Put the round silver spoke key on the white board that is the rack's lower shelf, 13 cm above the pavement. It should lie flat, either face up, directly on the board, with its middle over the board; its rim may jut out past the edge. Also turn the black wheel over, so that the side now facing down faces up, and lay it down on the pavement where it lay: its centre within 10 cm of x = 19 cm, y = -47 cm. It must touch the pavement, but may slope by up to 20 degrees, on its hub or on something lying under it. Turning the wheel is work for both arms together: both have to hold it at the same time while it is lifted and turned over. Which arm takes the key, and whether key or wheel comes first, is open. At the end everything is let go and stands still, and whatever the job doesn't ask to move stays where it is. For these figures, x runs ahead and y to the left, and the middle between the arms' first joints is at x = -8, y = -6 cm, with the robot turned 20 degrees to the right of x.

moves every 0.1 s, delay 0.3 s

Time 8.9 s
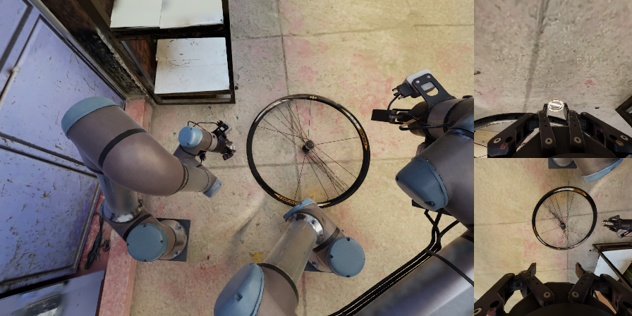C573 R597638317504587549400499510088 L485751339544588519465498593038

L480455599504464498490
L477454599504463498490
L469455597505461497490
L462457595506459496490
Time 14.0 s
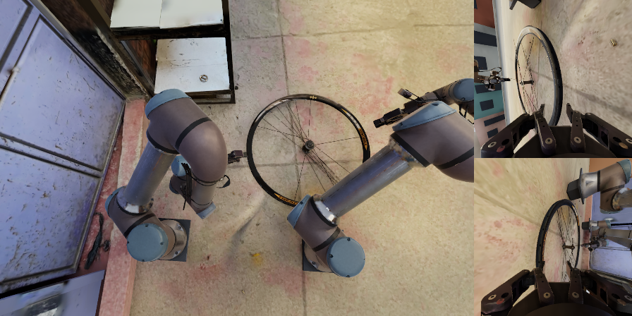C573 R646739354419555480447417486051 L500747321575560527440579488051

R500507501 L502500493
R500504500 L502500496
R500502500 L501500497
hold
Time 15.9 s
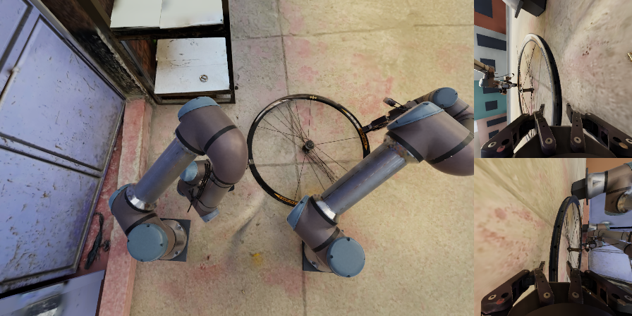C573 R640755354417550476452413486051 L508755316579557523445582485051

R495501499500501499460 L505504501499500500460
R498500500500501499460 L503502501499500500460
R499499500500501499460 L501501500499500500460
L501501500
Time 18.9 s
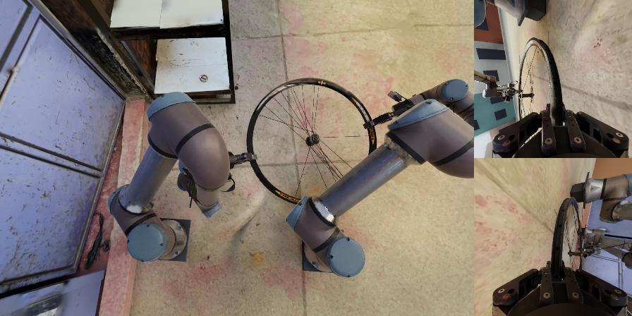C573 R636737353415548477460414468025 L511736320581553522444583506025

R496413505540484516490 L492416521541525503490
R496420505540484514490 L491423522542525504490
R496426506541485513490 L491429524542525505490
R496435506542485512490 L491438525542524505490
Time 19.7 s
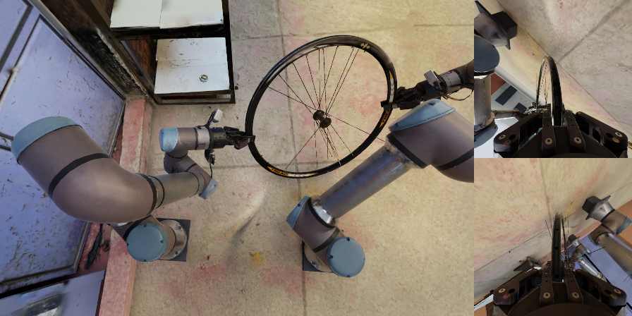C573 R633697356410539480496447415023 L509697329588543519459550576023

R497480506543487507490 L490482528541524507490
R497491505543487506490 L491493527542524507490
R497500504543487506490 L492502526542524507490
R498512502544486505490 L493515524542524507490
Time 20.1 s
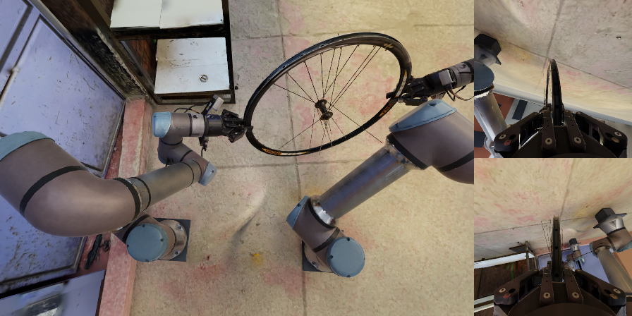C573 R633687358409537484510480402022 L507687335589542515475518595022

R498520500544486505490 L493524521542524506490
R499531498544486504490 L494535518542524506490
R500540496544485503490 L495543515542523506490
R501551493544485502490 L497553510542523507490
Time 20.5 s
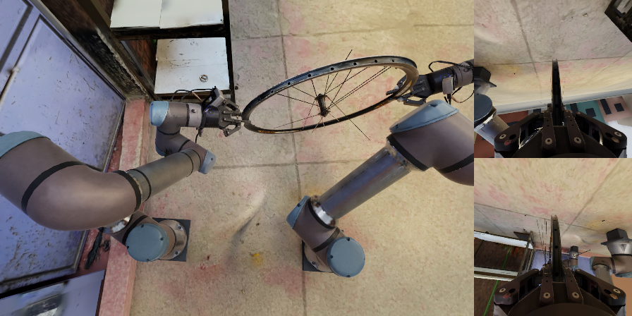C573 R632687359408538487520517404022 L505686341590542512495482598022

R502559490544484501490 L498561506542523507490
R504568487544483499490 L500571499541523508490
R505575484544482498490 L501578495541523509490
R507582480544481496490 L503586488541523509490
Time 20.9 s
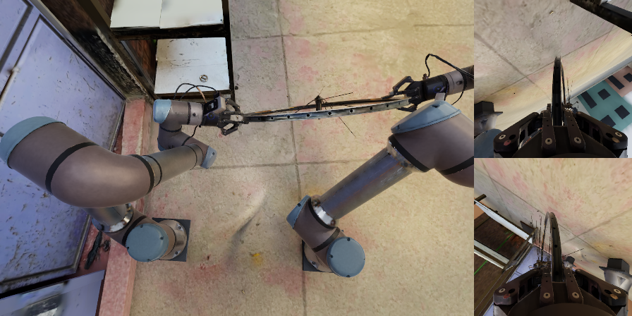C573 R632696358408539490530550419023 L505696344590543509515449585023

R509588477544480495490 L505592483541523510490
R510593474543479495490 L507596477540523510490
R510596472541478495490 L508598473538522510490
R510590471536480495490 L508592470534520509490
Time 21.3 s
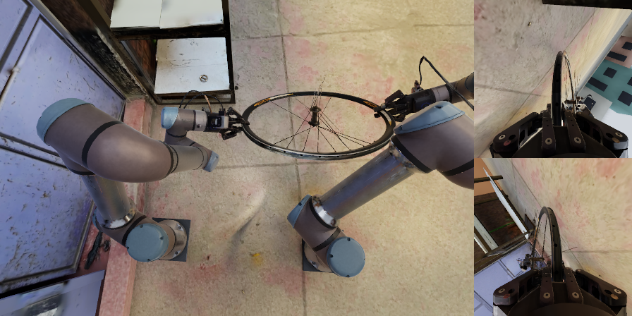C573 R633714355410543492540575448024 L505713344589546508533426558024

R510584471531481496490 L509585468529517508490
R509572474524485497490 L508573469522513506490
R508562477518488498490 L507564471517510505490
R507551482512492498490 L505552477511506503490
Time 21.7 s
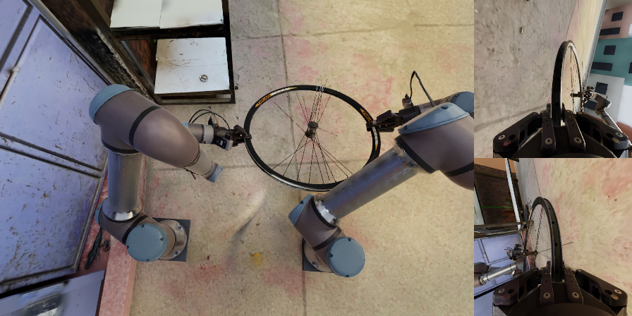C573 R635736348413549493550585483025 L507735338586550507547415524025

R505542487508494499490 L504544482507504502490
R503531491505497499490 L502533488504502501490
R502523494503498499490 L501525493
R502515497 L500517496
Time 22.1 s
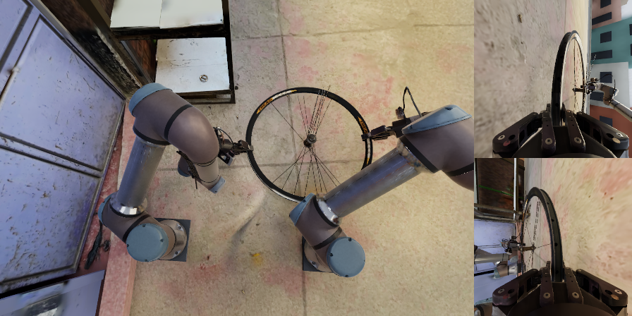C573 R637751343415552492552585503026 L509751331585552508552415505025

R501509498 L500511498
R501505499 L500507499
R501503499 L499505499
L499503499
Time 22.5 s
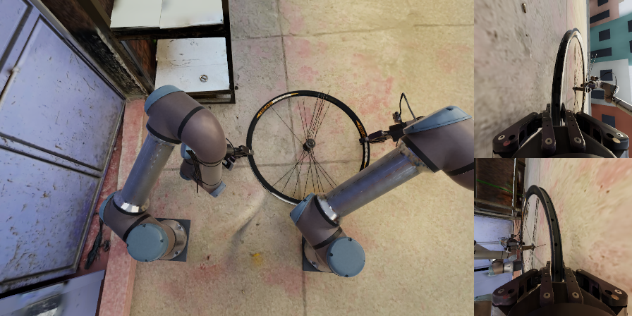C573 R637757341415553492552585507026 L510757329585552508552415502025

L499502500
hold
hold
hold
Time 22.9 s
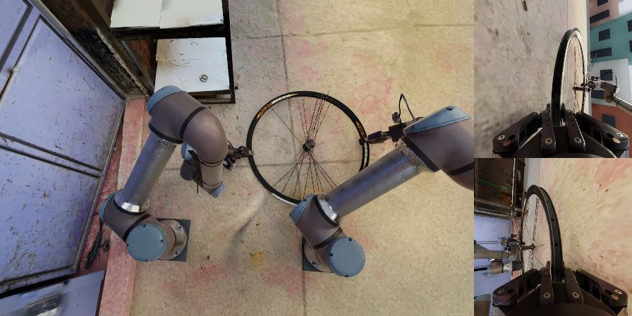C573 R638758341416553492553585507026 L510758329585552508552415502025

hold
hold
hold
hold
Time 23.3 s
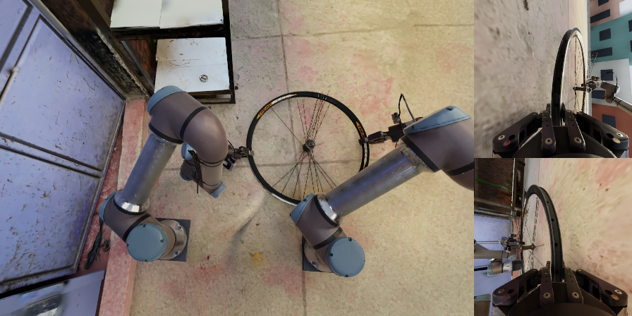C573 R638759341416553492553585507026 L510759329585553508553415503026

R501499501500500500519 L500499501500500500519
R501499501500500500519 L500499500500500500519
R501499501500500500519 L500499500500500500519
R501499501500500500519 L499499501500500500519
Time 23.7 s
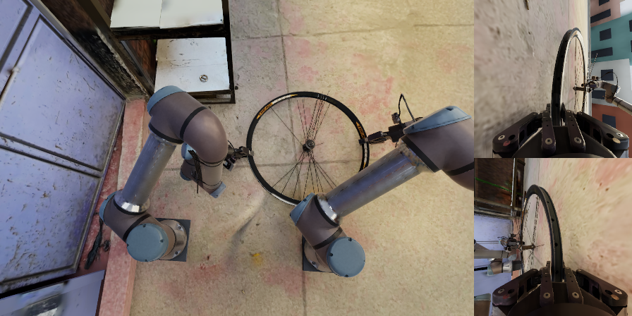C573 R638759341416553492553585507026 L510759329584553508553415503026

R500499501500500500516 L500498501500500500511
L500498501
R505496501 L494495500
R510492501 L489491499
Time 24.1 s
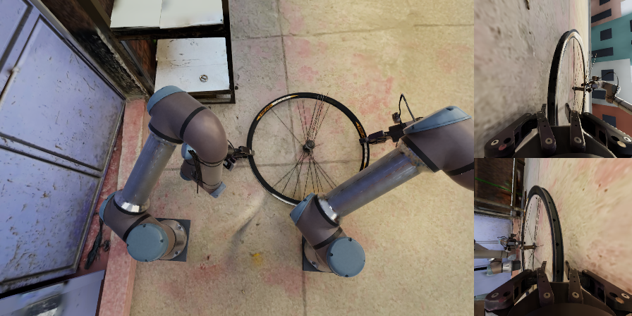C573 R638759341416553492553585507044 L510759329584553508553415503045

R520482502 L479482498
R529474502 L471473497
R532465502 L467464497
R533458503 L466458497
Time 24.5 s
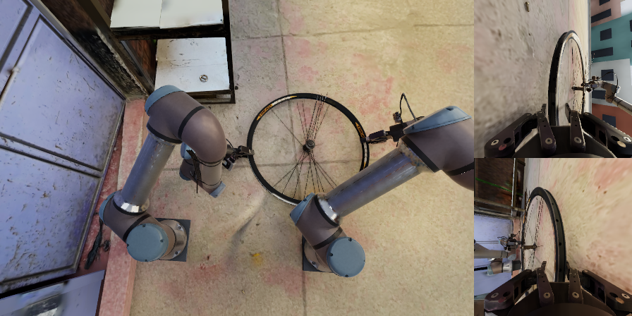C573 R639758341416553492553585507044 L508758329584553508553415503045

R527458502 L472459497
R522460502 L478462497
R515471501 L486473498
R509481500 L491483499
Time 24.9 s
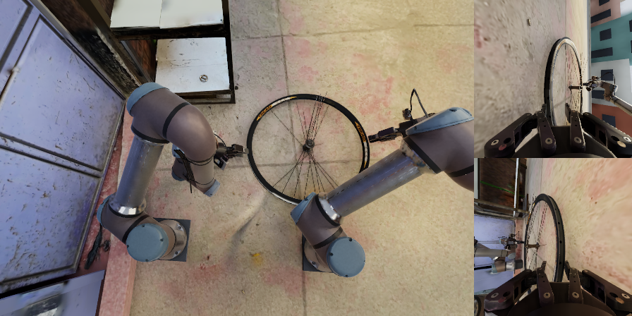C573 R646750342416553492553585507044 L501750328584553508553415503045

R505489500 L495491499
R503494500 L498496500
R502496500
R501498500
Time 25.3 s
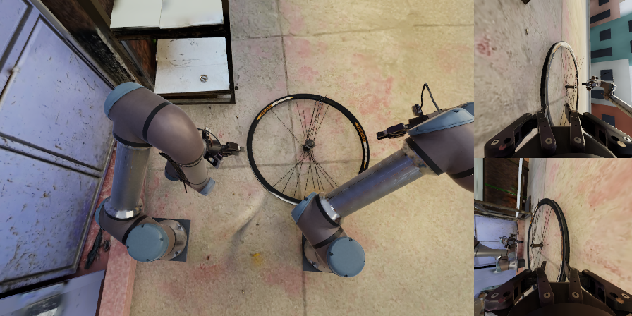C573 R650743342416553492553585507044 L497742328584553508553415503045

hold
hold
hold
hold
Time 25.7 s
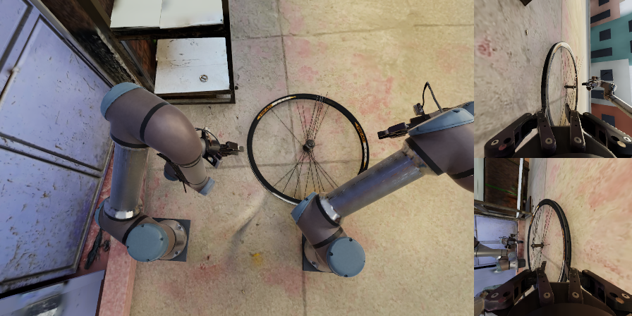C573 R650742342416553492553585507044 L497741328584553508553415503045

hold
hold
hold
hold
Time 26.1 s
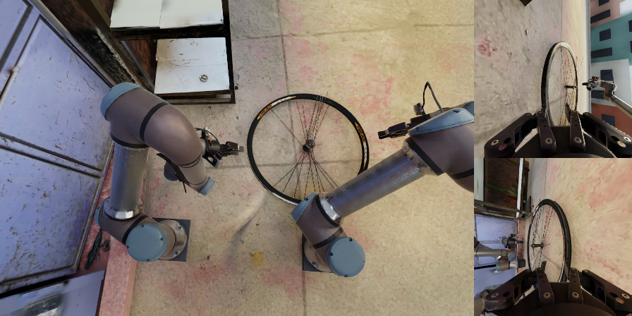C573 R651742342416553492553585507044 L497741328584553508553415503045

hold
hold
hold
hold
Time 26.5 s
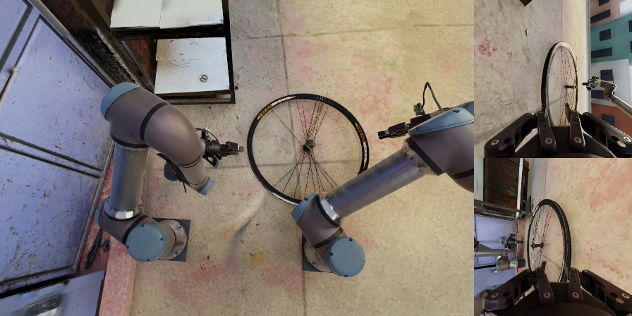C573 R650742342416553492553585507044 L497742328584553508553415503045

hold
hold
hold
hold
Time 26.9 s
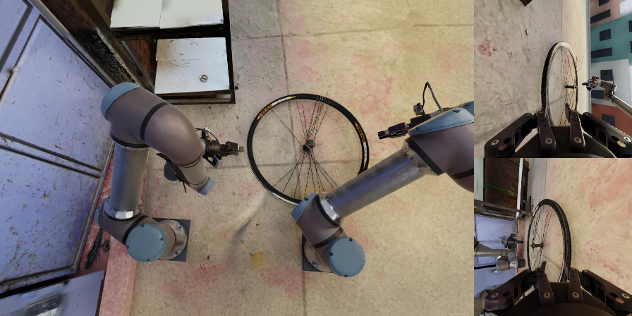C573 R650742342416553492553585507044 L497742328584553508553415503045

done
